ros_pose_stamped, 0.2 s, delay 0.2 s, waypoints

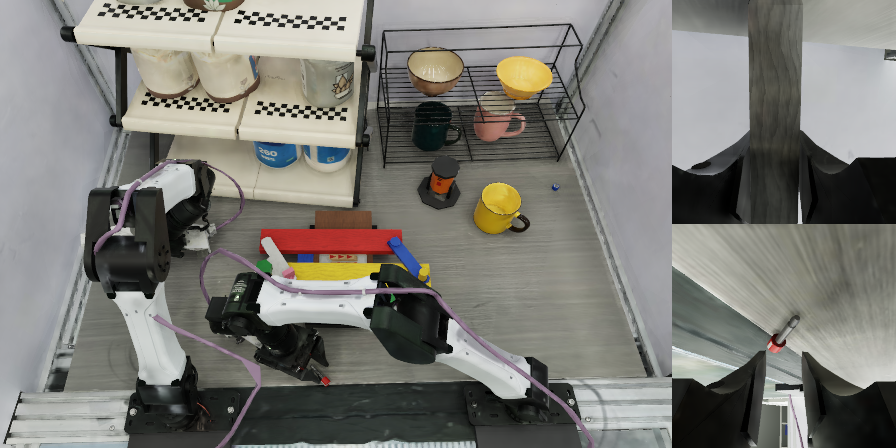R 66 65 32, -12 -25 -96, 89 -45 1, 28. L 300 442 95, -17 72 -67, -97 -25 -3, 28. Camera -193 21 953, 53 0 -85, -2 -100 -1
right_pose: {position: {x: 0.0657, y: 0.0651, z: 0.0317}, orientation: {x: 0.844, y: 0.519, z: -0.116, w: 0.074}}
right_gripper: {position: 0.0283}
left_pose: {position: {x: 0.3004, y: 0.4423, z: 0.0948}, orientation: {x: -0.726, y: 0.557, z: 0.311, w: 0.257}}
left_gripper: {position: 0.0278}

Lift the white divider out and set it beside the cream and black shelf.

right_pose: {position: {x: 0.0689, y: 0.0689, z: 0.0167}, orientation: {x: 0.846, y: 0.516, z: -0.113, w: 0.070}}
right_gripper: {position: 0.0285}
left_pose: {position: {x: 0.2996, y: 0.4423, z: 0.0847}, orientation: {x: -0.729, y: 0.555, z: 0.309, w: 0.256}}
left_gripper: {position: 0.0000}
